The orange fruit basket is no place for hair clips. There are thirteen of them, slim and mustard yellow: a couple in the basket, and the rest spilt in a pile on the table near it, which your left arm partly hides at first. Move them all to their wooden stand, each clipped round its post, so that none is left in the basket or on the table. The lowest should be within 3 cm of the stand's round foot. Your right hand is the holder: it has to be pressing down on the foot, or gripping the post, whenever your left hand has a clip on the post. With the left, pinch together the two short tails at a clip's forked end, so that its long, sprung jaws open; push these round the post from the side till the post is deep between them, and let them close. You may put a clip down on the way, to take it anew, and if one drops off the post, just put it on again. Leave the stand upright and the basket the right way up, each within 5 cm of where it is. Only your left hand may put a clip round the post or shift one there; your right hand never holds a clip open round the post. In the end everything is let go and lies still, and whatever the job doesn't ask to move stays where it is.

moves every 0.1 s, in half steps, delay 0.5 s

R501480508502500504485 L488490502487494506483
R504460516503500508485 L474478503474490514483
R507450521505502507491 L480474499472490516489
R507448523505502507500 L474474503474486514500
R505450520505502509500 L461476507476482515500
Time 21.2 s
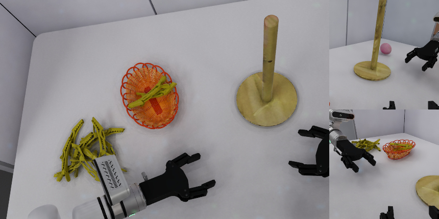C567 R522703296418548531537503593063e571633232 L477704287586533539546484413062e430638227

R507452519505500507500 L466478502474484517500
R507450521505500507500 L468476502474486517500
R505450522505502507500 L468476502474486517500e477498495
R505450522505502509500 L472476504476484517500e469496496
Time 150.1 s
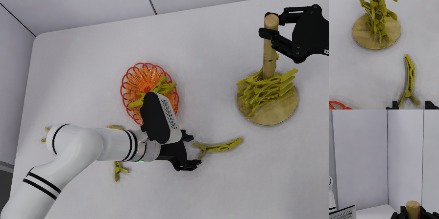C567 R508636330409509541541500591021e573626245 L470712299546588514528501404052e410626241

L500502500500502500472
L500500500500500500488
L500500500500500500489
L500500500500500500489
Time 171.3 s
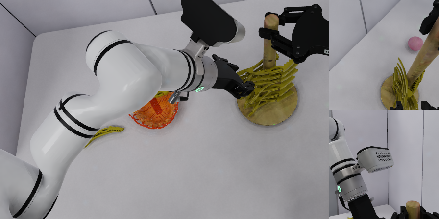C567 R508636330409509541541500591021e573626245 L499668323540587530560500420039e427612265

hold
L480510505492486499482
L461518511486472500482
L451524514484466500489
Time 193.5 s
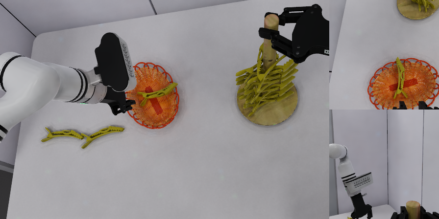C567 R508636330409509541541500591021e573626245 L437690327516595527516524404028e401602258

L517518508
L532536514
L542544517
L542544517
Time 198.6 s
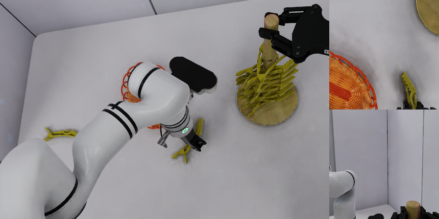C567 R508636330409509541541500591021e573626245 L467715304501600499579498438014e437614265

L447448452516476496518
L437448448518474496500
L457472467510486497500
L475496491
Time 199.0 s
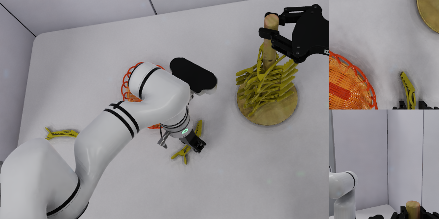C567 R508636330409509541541500591021e573626245 L468715303501600499579498439033e435614264

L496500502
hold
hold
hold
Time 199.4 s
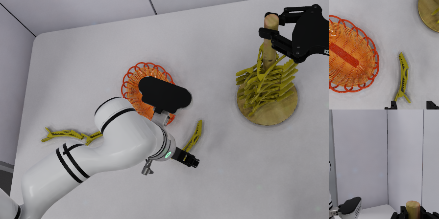C567 R508636330409509541541500591021e573626245 L461704294506599510588500452057e415618256

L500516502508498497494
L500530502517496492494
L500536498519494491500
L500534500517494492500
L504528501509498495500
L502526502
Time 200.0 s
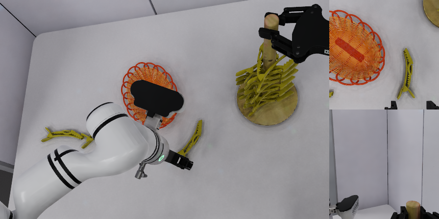C567 R508636330409509541541500591021e573626245 L460704294505599510588500453057e413618254

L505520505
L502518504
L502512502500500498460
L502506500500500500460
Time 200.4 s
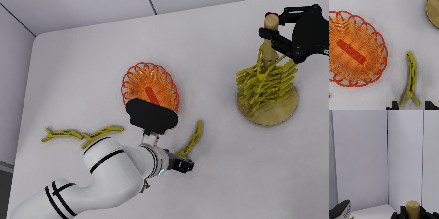C567 R508636330409509541541500591021e573626245 L460711295510596524590501456052e409623245

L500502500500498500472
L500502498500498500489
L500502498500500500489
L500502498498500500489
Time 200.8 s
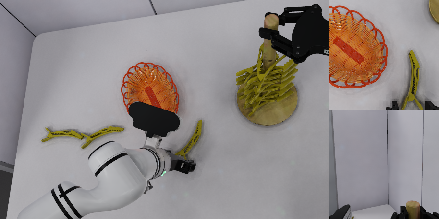C567 R508636330409509541541500591021e573626245 L460715296511596525590501456045e410624244

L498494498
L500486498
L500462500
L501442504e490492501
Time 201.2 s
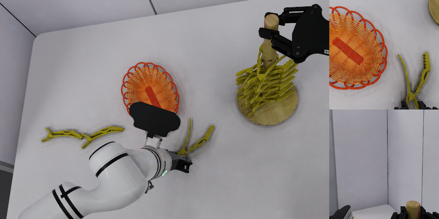C567 R508636330409509541541500591021e573626245 L461715296511596525590501457023e410625243

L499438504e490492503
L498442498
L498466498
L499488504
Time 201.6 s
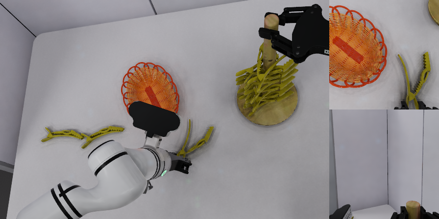C567 R508636330409509541541500591021e573626245 L461713295511596524590500456023e410624244

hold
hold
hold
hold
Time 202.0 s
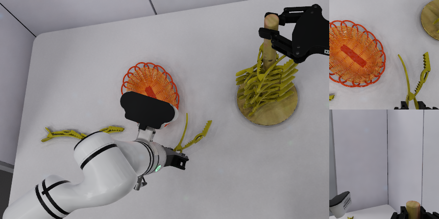C567 R508636330409509541541500591021e573626245 L461702296511596524590500456023e408622245

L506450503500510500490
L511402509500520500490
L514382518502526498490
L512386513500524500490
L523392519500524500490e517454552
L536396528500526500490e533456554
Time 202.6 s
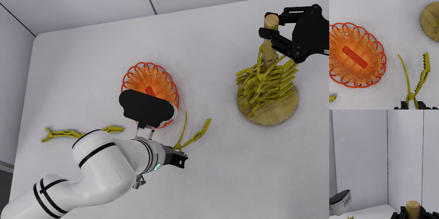C567 R508636330409509541541500591021e573626245 L461699296511597524590500455023e408620247

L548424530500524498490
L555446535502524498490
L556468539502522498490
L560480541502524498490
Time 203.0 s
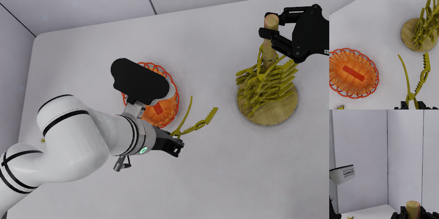C567 R508636330409509541541500591021e573626245 L464676298517596521581499441023e407610256

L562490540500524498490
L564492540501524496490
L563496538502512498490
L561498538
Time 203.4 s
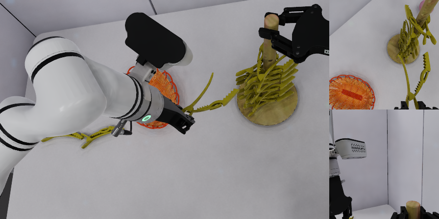C567 R508636330409509541541500591021e573626245 L474662305521596518569499427023e414602266

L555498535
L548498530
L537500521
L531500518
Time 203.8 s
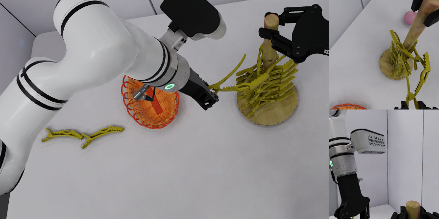C567 R508636330409509541541500591021e573626245 L485660314525596515556498417023e425597272

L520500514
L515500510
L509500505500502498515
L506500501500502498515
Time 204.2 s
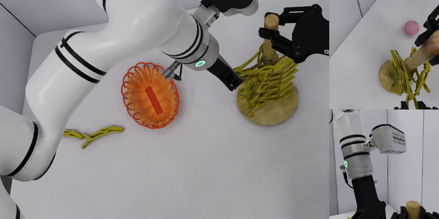C567 R508636330409509541541500591021e573626245 L495660320525596515556498417023e435593275

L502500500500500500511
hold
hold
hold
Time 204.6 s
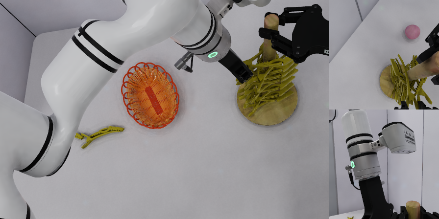C567 R508636330409509541541500591021e573626245 L499660323525596515556498417024e441591276

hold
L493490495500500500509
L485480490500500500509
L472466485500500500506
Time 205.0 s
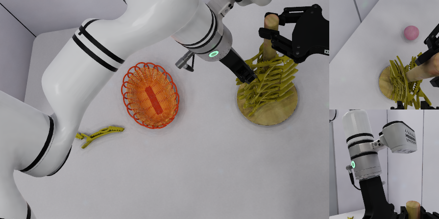C567 R508636330409509541541500591021e573626245 L500660323525596515555498417036e440591276

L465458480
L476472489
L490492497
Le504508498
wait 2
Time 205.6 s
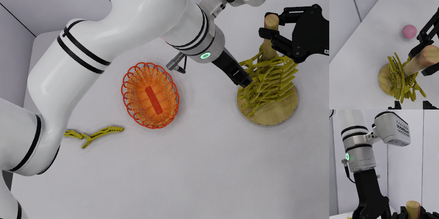C567 R508636330409509541541500591021e573626245 L497656321525596515555498416044e438591276

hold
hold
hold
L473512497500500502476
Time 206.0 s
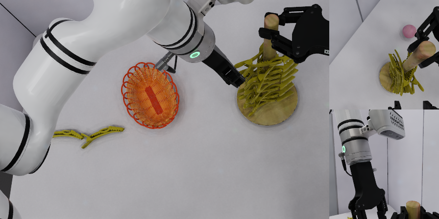C567 R508636330409509541541500591021e573626245 L494652320525596515555498417045e435590276

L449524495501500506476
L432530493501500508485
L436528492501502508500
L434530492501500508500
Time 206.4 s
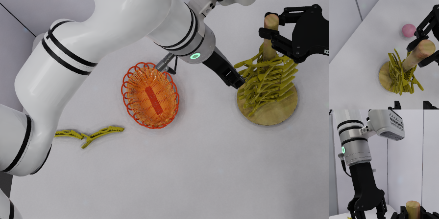C567 R508636330409509541541500591021e573626245 L494652319525596515555498416045e434591276

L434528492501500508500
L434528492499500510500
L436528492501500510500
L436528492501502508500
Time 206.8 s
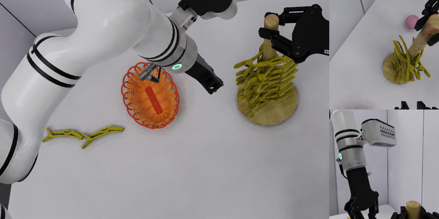C567 R508636330409509541541500591021e573626245 L485657318522596515554501416022e428594274

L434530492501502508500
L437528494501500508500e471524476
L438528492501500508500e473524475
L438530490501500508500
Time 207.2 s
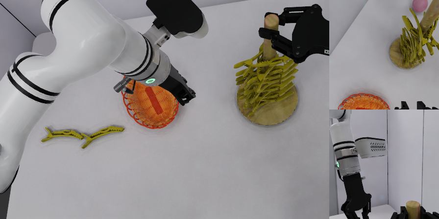C567 R508636330409509541541500591021e573626245 L472662316516597516553505415022e421597271

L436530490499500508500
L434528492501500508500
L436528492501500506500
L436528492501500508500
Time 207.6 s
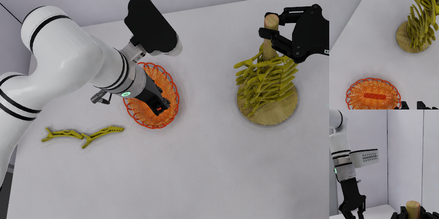C567 R508636330409509541541500591021e573626245 L461667315512598516551508414022e414600267

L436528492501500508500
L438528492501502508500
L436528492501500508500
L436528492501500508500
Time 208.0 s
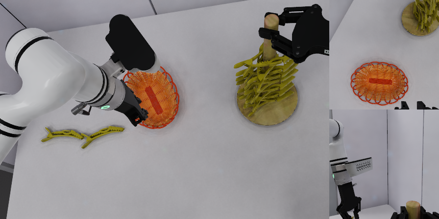C567 R508636330409509541541500591021e573626245 L447674313506598516549511414022e407604261

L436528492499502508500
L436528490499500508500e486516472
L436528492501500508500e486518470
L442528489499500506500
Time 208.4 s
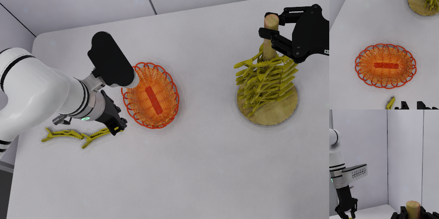C567 R508636330409509541541500591021e573626245 L434680311501599517547515413022e401605256

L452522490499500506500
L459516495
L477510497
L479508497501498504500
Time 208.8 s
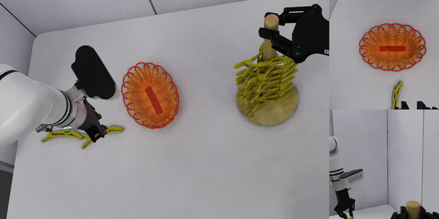C567 R508636330409509541541500591021e573626245 L422686309496598518545518412022e398607250

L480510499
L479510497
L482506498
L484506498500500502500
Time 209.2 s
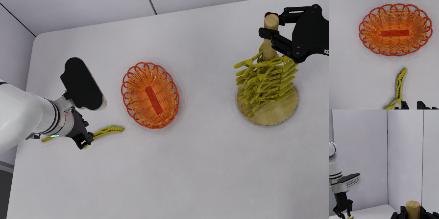C567 R508636330409509541541500591021e573626245 L413690308493598517543519412022e395608247

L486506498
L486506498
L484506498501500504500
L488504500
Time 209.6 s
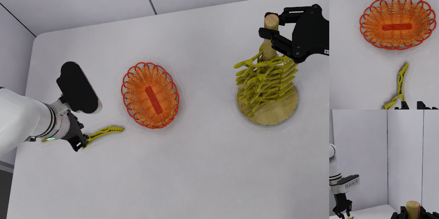C567 R508636330409509541541500591021e573626245 L410692307491598517543520412022e395608245

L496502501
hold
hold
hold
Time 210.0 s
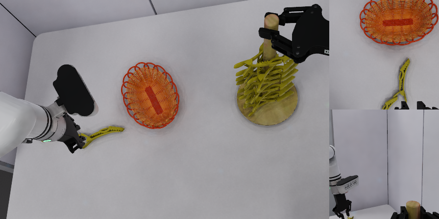C567 R508636330409509541541500591021e573626245 L407693307490598518542520412022e394608244

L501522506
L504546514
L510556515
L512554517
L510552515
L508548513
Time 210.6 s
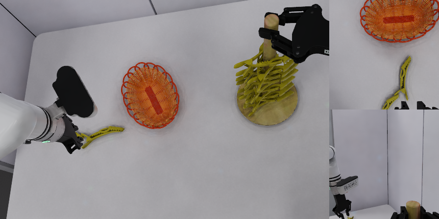C567 R508636330409509541541500591021e573626245 L406694307489598518542521412022e394609244

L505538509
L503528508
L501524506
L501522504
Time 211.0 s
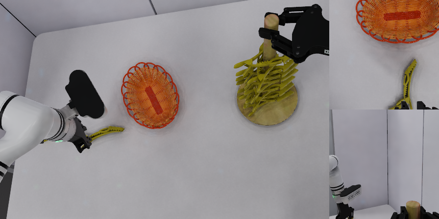C567 R508636330409509541541500591021e573626245 L406705310489598518543521412022e399613246

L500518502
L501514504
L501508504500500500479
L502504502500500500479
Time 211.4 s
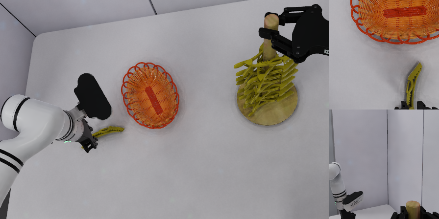C567 R508636330409509541541500591021e573626245 L407712312489598518543521412022e403616248

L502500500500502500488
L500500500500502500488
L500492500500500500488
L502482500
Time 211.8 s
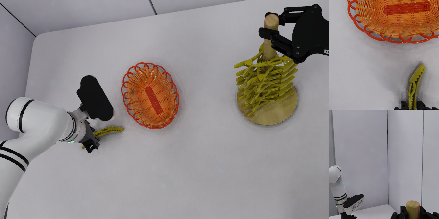C567 R508636330409509541541500591021e573626245 L406716312489598518543521412017e405617248

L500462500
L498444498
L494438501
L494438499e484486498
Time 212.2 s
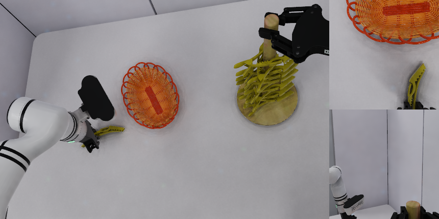C567 R508636330409509541541500591021e573626245 L407716312489598518542521412013e404616249

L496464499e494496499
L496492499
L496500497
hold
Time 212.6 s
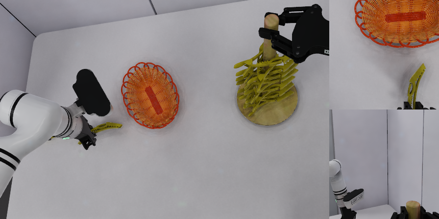C567 R508636330409509541541500591021e573626245 L407707312489598518542521412013e402614248

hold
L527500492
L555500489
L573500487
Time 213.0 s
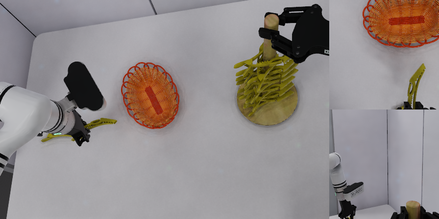C567 R508636330409509541541500591021e573626245 L407701313489598518542521412013e400613248

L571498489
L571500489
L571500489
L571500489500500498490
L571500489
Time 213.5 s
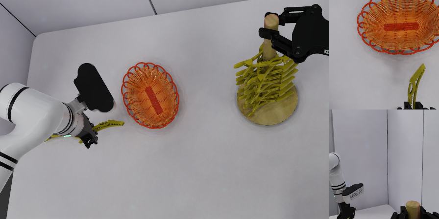C567 R508636330409509541541500591021e573626245 L413701311489598518543521412013e402614248

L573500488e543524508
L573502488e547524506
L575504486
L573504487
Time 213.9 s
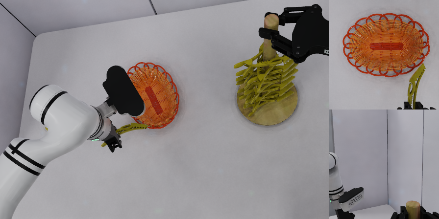C567 R508636330409509541541500591021e573626245 L427701308489598518543521412013e407617250

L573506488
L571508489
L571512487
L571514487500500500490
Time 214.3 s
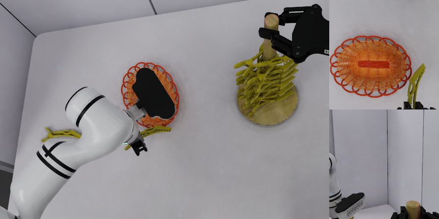C567 R508636330409509541541500591021e573626245 L441701306489598517544521413013e415621252

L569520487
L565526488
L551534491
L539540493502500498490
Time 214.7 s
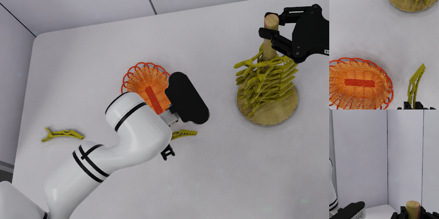C567 R508636330409509541541500591021e573626245 L453702303489598518544521412013e423623254

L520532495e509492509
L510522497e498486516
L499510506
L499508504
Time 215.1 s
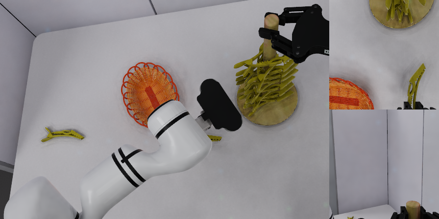C567 R508636330409509541541500591021e573626245 L467708301489598517544521413013e434625255

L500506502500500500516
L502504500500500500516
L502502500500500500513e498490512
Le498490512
